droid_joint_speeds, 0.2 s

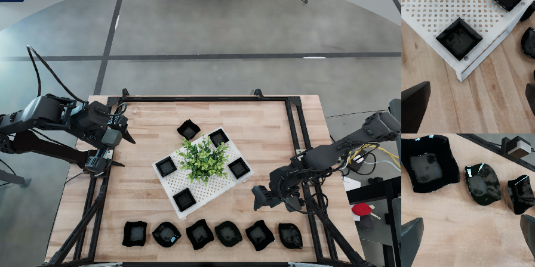R joints 26 68 51 -38 -16 -77, -173 -204 168, -48 39 -79, -17 84 52, 79. L joints 0 59 80 -80 10 13, -27 253 298, -16 -53 -83, -96 26 2, 79. Camera -256 12 930, 43 0 -91, 0 -100 -1

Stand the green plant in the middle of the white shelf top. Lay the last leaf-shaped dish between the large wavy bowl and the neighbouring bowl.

[-0.03, -0.61, -0.03, -0.45, 0.03, 0.46, 0.00, 0.00, 0.00, 0.00, 0.00, 0.00, 0.00, 0.00]
